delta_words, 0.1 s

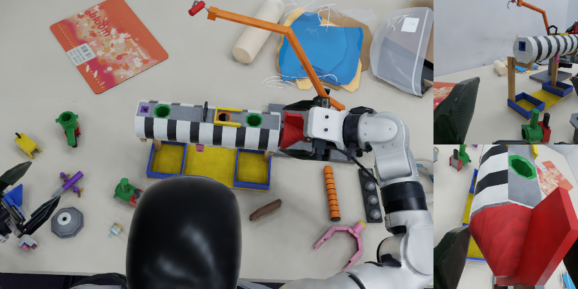R 123 693 428, -84 44 30, 11 -41 91, 68. L -294 701 331, 70 -21 68, 70 0 -72, 81. Camera 893, 0 87 50, 100 0 0

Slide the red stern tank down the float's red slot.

R down 5 tipaway 0 close 1 L right 0 open 1
